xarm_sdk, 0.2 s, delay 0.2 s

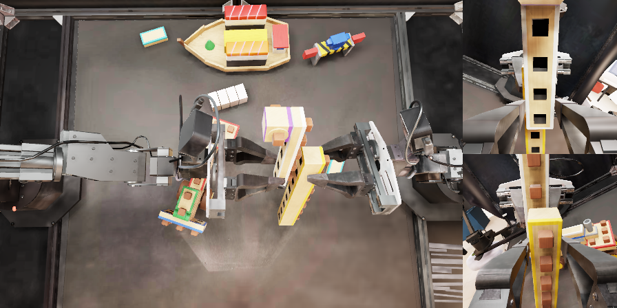R 7 -114 248, 1 100 0, 89 -1 -45, 31. L 2 -55 251, -3 -100 -1, -89 2 45, 31. Camera -29 15 697, 13 0 -99, -1 -100 0
right.set_servo_cartesian([7.3, -113.6, 247.9, -90.3, -63.1, -0.4])
right.set_gripper_position(450)
left.set_servo_cartesian([2.1, -55.0, 251.4, 91.0, -63.3, -2.4])
left.set_gripper_position(446)

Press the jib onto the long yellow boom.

right.set_servo_cartesian([6.2, -112.5, 249.9, -89.4, -62.6, -1.1])
right.set_gripper_position(0)
left.set_servo_cartesian([8.1, -56.1, 250.2, 91.2, -62.8, -1.9])
left.set_gripper_position(0)
